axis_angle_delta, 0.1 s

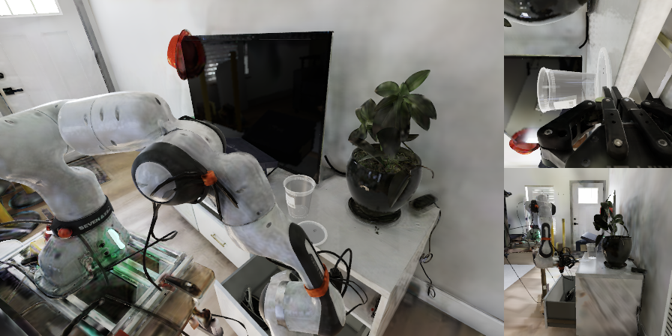R 351 -479 510, 98 16 -7, -7 -1 -100, 6. Camera -203 -629 1168, 73 45 -52, 48 -88 -9

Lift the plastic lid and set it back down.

position: -0.2 0.0 0.0; rotation: -0.45 -0.40 0.80 0.1; gripper: 0.0
